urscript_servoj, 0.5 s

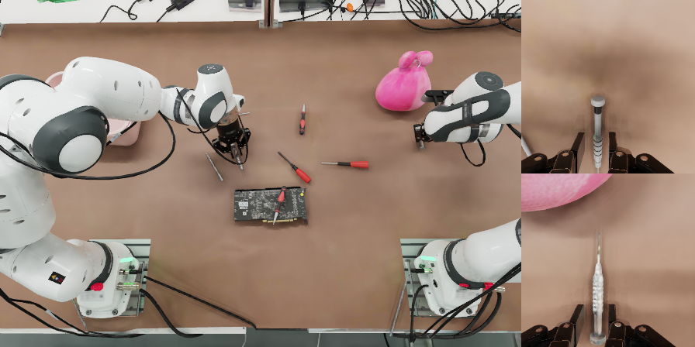R joints 0 15 -2 -149 1 166 -3, 433 -544 22, 0 0 -100, 0 -100 0, 26. L joints -27 32 -14 -116 -16 137 -48, 381 131 25, -32 -12 -94, 36 -93 0, 25. Camera -44 38 1051, 32 1 -95, 0 -100 -1
servoj([0.0067, 0.2611, -0.0425, -2.6079, 0.0238, 2.8889, -0.0578]) # right
rq_move(176) # right
servoj([-0.4657, 0.5629, -0.2431, -2.0333, -0.2778, 2.3995, -0.8441]) # left
rq_move(179) # left

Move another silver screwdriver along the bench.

servoj([0.0115, 0.1643, -0.0503, -2.6249, 0.0128, 2.8087, -0.0501]) # right
rq_move(174) # right
servoj([-0.4605, 0.4980, -0.2451, -2.0350, -0.2732, 2.3365, -0.8508]) # left
rq_move(138) # left
